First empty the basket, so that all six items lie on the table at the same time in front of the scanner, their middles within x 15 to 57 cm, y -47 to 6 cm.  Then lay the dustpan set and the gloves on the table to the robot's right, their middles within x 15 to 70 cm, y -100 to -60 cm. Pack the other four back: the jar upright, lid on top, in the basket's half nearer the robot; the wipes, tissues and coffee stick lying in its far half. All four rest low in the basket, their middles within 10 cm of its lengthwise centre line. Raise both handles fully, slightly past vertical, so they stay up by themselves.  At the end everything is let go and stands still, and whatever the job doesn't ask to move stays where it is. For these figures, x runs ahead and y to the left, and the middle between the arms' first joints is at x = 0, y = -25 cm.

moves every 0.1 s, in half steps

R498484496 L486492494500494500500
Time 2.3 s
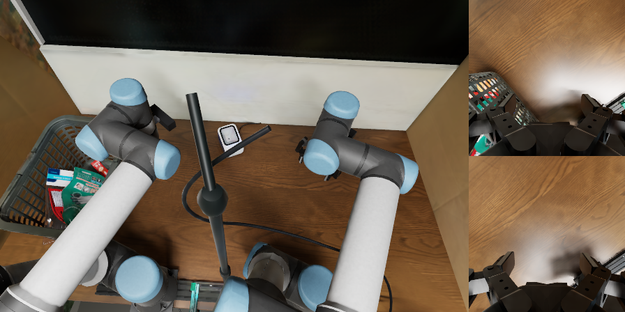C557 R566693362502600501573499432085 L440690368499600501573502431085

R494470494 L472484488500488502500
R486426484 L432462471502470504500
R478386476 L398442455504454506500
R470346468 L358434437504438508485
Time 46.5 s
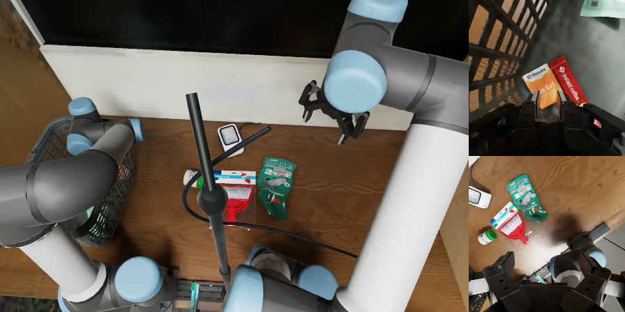C557 R554628350500600500573501432085 L383744398503599491406500465024

L498516496
L498510496
L498506496
L498506496
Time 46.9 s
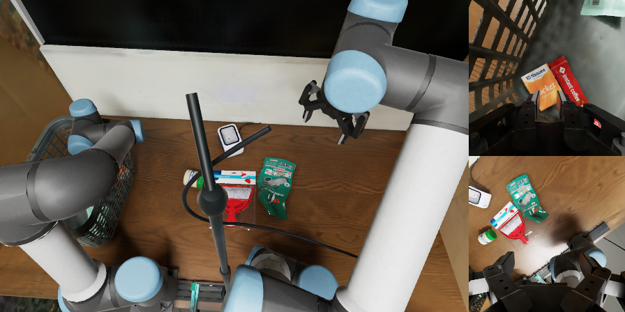C557 R554628350500600500573501432085 L383745398503599490406500465024

L498504496
hold
hold
hold
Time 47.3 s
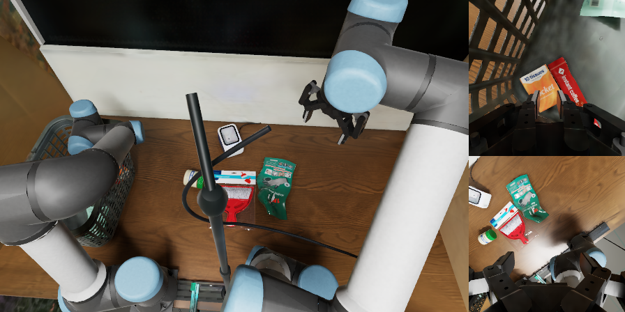C557 R554628350500600500573501432085 L383745398503599490406500465024

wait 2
L500510502500502498500
L500522502
L500528502
L500538502500504500500
L500544502
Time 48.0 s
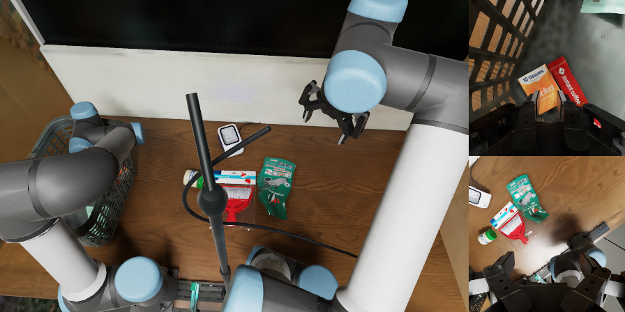C557 R554628350500600500573501432085 L383748398504599490406500466024

L500544502
L500544500
L500542500
L500532500
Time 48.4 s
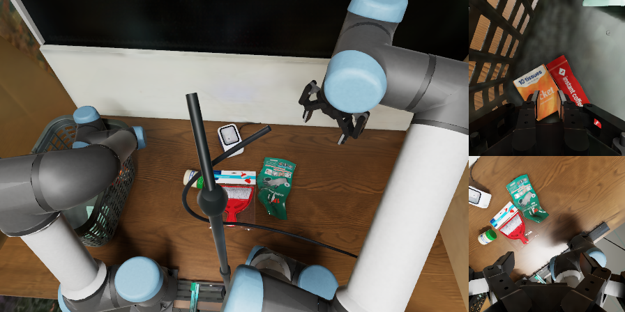C557 R554628350500600500573501432085 L382754398503599490406500467024

L500522500
L502514500
L502508500
L494504492
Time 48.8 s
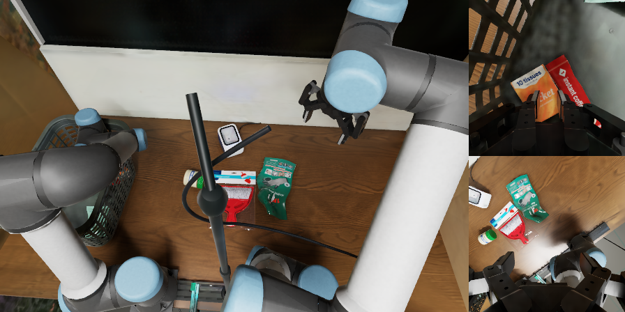C557 R554628350500600500573501432085 L382756398503599490406500467024

L486502484
L480500478
L474500472
L470498468
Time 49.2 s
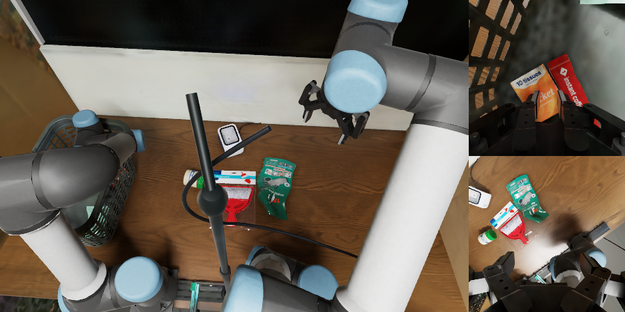C557 R554628350500600500573501432085 L380756396503599490406500467024

L468498464
L470498464
L468496464
L468496464
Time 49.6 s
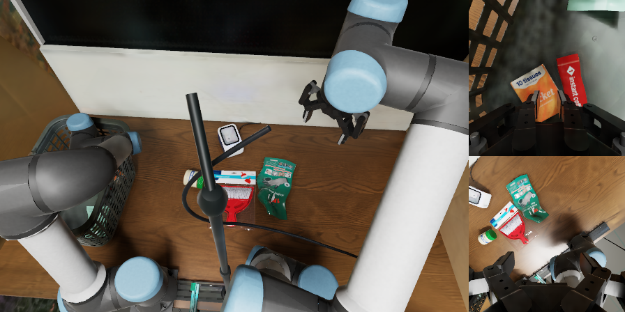C557 R554628350500600500573501432085 L377756392503599490406500467024

L474496470
L480496476
L488496484
L492482490
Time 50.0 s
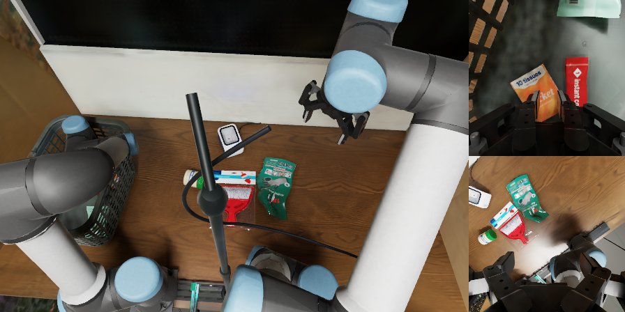C557 R554628350500600500573501432085 L374756390503599490406500467024

L496468494
L498450496500500498540
L500438500500498498540
L502446502496490496540
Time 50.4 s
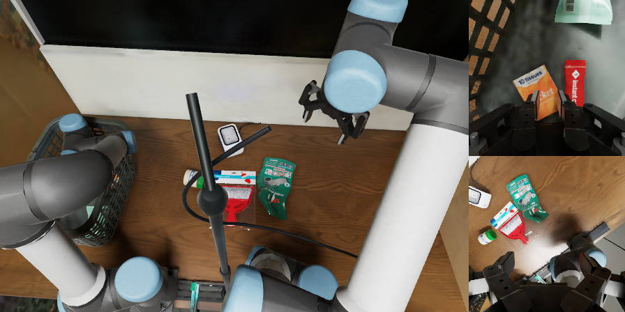C557 R554628350500600500573501432085 L374752389504599489406500467032

L502456502492482492540
L504468504486470490531
L506474504482462486517
L506478504480456484506
